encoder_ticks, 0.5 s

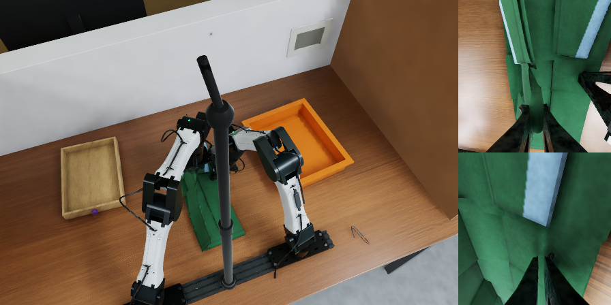R joints 12 120 74 -37 -35 14, 363 -72 21, -2 58 -81, -1 -81 -58, 5. L joints -37 134 128 -86 -6 -38, 364 -3 108, 1 12 -99, 1 -99 -12, 11. Camera -263 95 1187, 51 -19 -84, -35 -94 0
2186,3410,2887,1630,1651,2211,5,1623,3575,3499,1065,1980,1617,11

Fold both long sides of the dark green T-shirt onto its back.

2187,3414,2893,1622,1661,2210,5,1599,3652,3572,1030,1962,1594,0
